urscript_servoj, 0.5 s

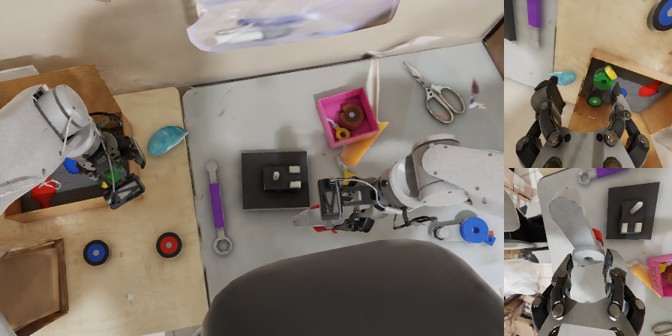R joints -2 -26 -26 -110 -27 -31 27, 291 -149 139, -8 57 -82, 98 -10 -16, 57. L joints -15 -64 58 -63 107 -19 47, 456 262 124, -12 -19 -97, -35 93 -14, 85. Camera 183 36 1088, 23 -4 -97, -16 -99 0
servoj([-0.0347, -0.4603, -0.4562, -1.9135, -0.4729, -0.5335, 0.4782]) # right
rq_move(135) # right
servoj([-0.2541, -1.1086, 1.0073, -1.1080, 1.8651, -0.3246, 0.8139]) # left
rq_move(75) # left

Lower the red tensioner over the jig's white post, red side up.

servoj([-0.0829, -0.4893, -0.4195, -1.8034, -0.5169, -0.6363, 0.2405]) # right
rq_move(222) # right
servoj([-0.2180, -0.9730, 0.8568, -1.1919, 1.6698, -0.4463, 0.7634]) # left
rq_move(73) # left
